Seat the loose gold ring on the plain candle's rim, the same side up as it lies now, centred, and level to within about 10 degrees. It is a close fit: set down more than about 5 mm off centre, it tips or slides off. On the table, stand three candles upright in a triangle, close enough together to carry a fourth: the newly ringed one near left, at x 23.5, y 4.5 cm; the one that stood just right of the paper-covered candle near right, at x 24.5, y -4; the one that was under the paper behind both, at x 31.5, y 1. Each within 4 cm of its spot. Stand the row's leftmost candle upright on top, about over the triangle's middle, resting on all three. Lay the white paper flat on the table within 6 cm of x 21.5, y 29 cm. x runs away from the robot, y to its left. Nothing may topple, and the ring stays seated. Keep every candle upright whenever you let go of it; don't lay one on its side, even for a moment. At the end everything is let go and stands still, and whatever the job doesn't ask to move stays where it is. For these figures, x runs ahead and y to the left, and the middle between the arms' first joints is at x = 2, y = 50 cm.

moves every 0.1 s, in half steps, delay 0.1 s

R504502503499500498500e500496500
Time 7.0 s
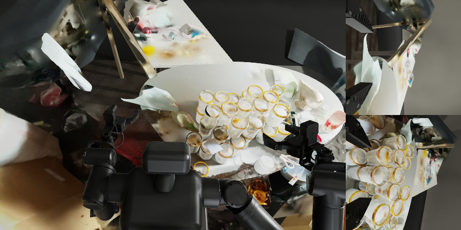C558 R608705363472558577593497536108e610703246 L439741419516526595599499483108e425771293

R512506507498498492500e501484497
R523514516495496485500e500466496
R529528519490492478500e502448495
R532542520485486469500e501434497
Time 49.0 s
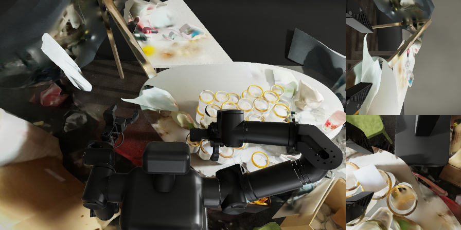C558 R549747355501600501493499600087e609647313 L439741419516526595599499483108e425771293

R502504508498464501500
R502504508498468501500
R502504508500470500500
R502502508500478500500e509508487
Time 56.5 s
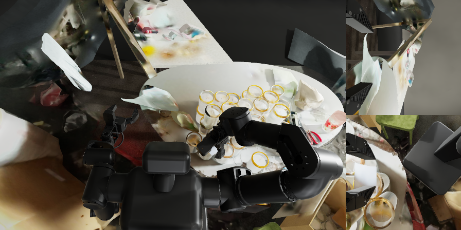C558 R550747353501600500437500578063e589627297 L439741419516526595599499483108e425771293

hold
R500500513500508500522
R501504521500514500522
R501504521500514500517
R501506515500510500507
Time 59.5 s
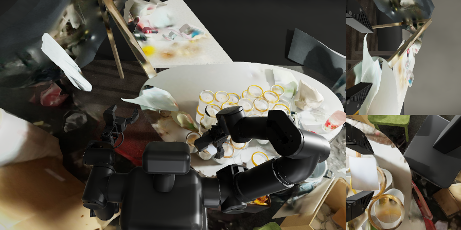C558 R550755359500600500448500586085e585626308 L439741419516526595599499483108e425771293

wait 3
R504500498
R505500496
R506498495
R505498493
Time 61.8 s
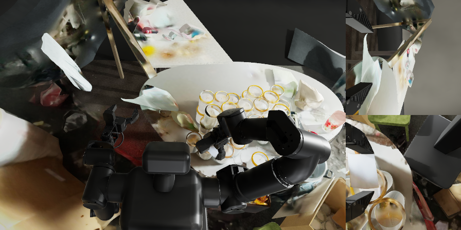C558 R552757357500600501448499585085e585626308 L439741419516526595599499483108e425771293

hold
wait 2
R501500497
R503498496
R503498496
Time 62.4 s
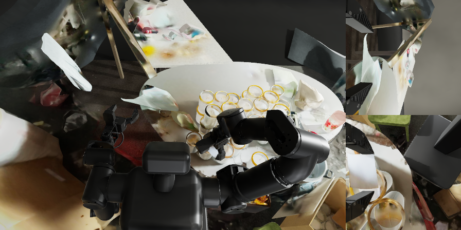C558 R552757357500600500448500585085e584625308 L439741419516526595599499483108e425771293

hold
hold
hold
R500500500500500500495
R500500500500500500495
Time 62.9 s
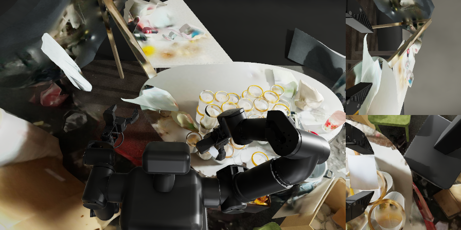C558 R552757357500600500448500586085e584625307 L439741419516526595599499483108e425771293

R500500500500500500495
R500500500500500500495
R500500500500500500495
R500500500500500500495
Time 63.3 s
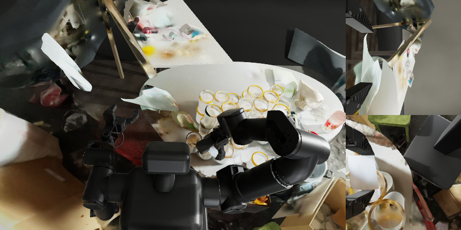C558 R552757357500600500448500586079e584625307 L439741419516526595599499483108e425771293

R500500500500500500495
R500500500500500500495
R500500500500500500495
R500500500500500500495
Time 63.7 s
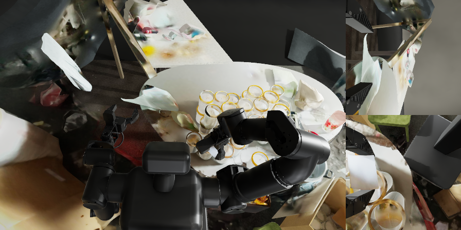C558 R552757357500600500448500586077e584625307 L439741419516526595599499483108e425771293

R500500500500500500508
hold
hold
hold
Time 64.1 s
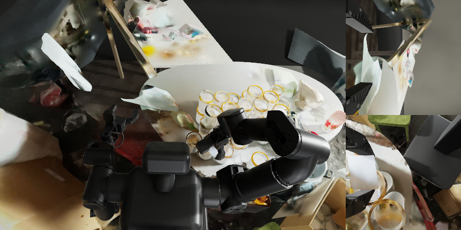C558 R552757357500600500448500586077e584625307 L439741419516526595599499483108e425771293

R500498500
R500496500
R498494501
R498494501
R498496501
hold
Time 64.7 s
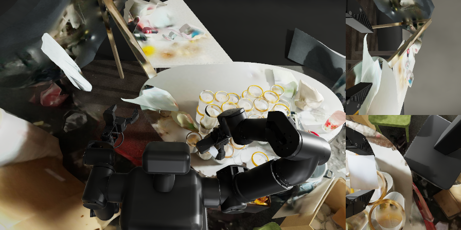C558 R552756357500600500448500585077e584625306 L439741419516526595599499483108e425771293

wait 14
R500482500
R499466498
R497458490503486501500
R496456478502476499500
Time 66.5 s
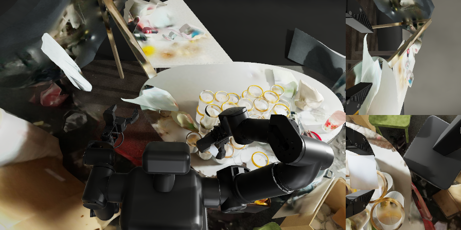C558 R552750355500600500444500583077e585625300 L439741419516526595599499483108e425771293

R491470462500474500500
R489486454501474502500
R488498443501474502500
R488500443500474500500e498502454
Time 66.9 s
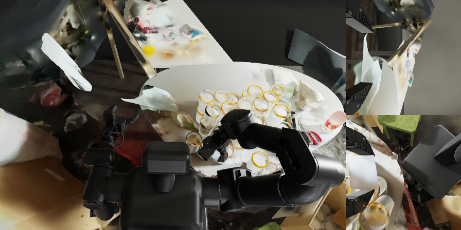C558 R550746348500600500431500573077e587626292 L439741419516526595599499483108e425771293

R490516452500472500500e497500479
R494530461502470499500
R495546471500476500500
R495554485498482501500
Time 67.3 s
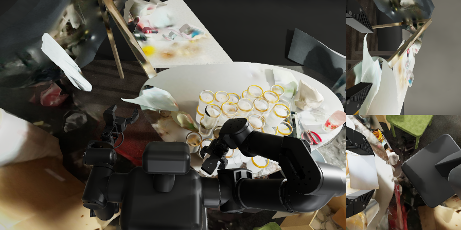C558 R549750340500600502418499558077e587626289 L439741419516526595599499483108e425771293

R497560490496490500500
R497560490e483496584
R499560489e476498585
R504560489
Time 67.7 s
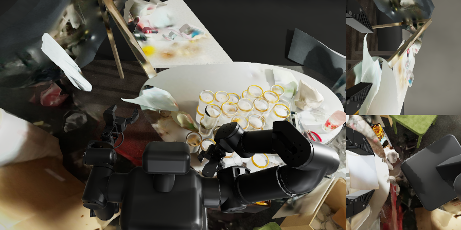C558 R548761340499600502415499553077e587627303 L439741419516526595599499483108e425771293

R502560490
R500556491
R500538491
R501530493e477508549
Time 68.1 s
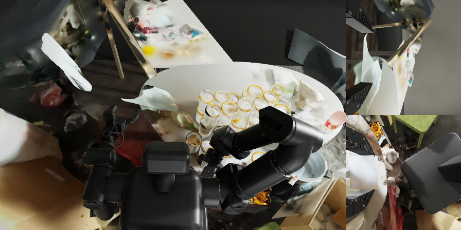C558 R548772340500600501415499553077e585629318 L439741419516526595599499483108e425771293

R500530500e473508546
R504528500
R502522499
R500518500
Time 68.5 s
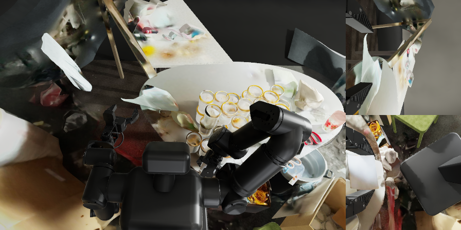C558 R548777340500600500415500553077e582631326 L439741419516526595599499483108e425771293

R501516502
R500514500
R500512500e485504519
R500512500e485504519
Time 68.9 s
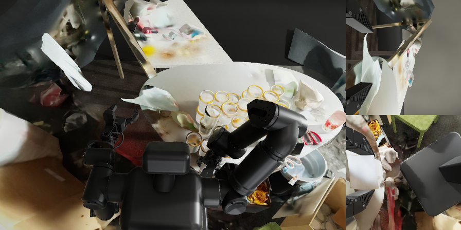C558 R548780340500600500415500553077e582634330 L439741419516526595599499483108e425771293

R502512499
R501510497
R499506498
hold
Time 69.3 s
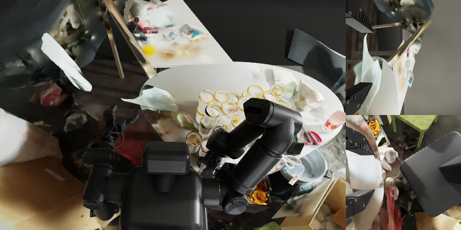C558 R548782340500600500415500553077e580634333 L439741419516526595599499483108e425771293

hold
hold
hold
R500500500500500500519
R500500500500500500519
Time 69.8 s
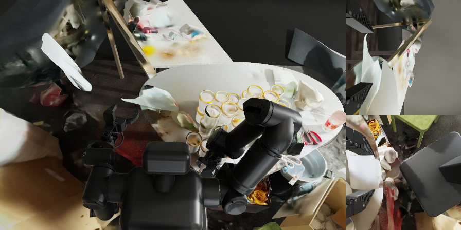C558 R548782340500600500415500553078e580635334 L439741419516526595599499483108e425771293

R500500500500500500515
R500500500500500500506
R500480500
R500460500
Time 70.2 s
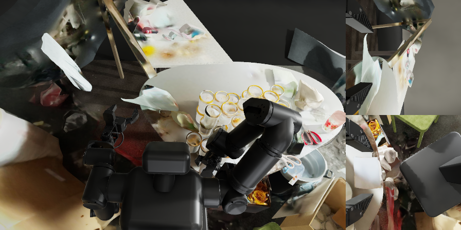C558 R548781340500600500415500552095e580634332 L439741419516526595599499483108e425771293

R502432504
R500416504
R499404512
R500400513
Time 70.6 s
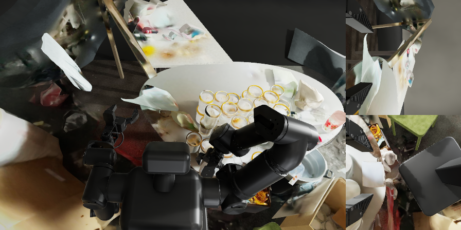C558 R548765338501600498415502552095e581626312 L439741419516526595599499483108e425771293

R500412527507502501500
R500426536505504502500
R500454531503518501500
R500478527503534501500
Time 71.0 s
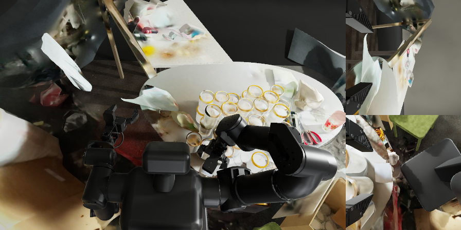C558 R548752342500600499416501555095e581623296 L439741419516526595599499483108e425771293

R502492519502538499500
R503494521502536499500
R501498521500536500500
R501500524499536498500e495498513
